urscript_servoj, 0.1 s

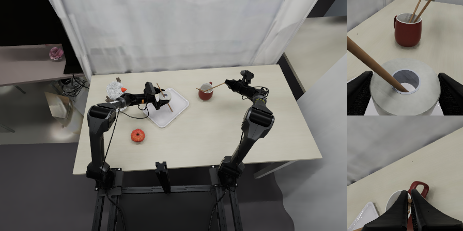R joints -30 112 -71 84 49 -74, 490 -370 182, 79 43 -45, 8 -78 -62, 4. L joints -15 128 -75 78 -52 -45, 440 0 130, 31 -89 -33, -94 -33 2, 74. Camera -187 -41 1041, 48 -1 -88, -4 -100 -1
servoj([-0.5257, 1.9465, -1.2429, 1.4627, 0.8513, -1.2873]) # right
rq_move(245) # right
servoj([-0.2650, 2.2425, -1.3144, 1.3689, -0.9138, -0.7850]) # left
rq_move(66) # left

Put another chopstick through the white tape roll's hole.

servoj([-0.5197, 1.9376, -1.2521, 1.4378, 0.8329, -1.2753]) # right
rq_move(255) # right
rq_move(172) # left
